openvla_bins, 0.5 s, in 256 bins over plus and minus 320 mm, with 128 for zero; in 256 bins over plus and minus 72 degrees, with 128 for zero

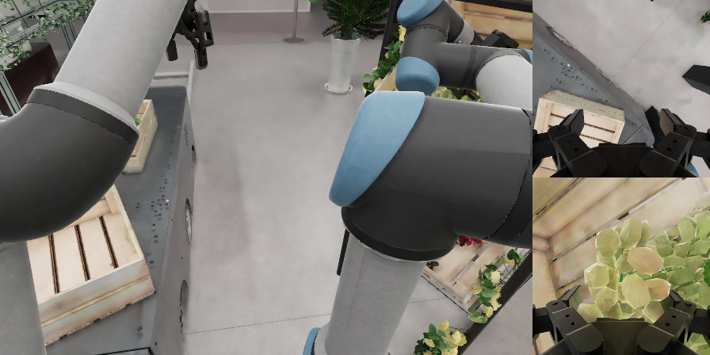R 523 -223 725, 82 36 44, -55 66 50, 85. L -162 -237 641, 0 80 60, 77 38 -51, 85. Camera 738, 0 -80 -61

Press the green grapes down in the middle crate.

121 126 126 128 128 128 255 128 128 128 128 128 128 255
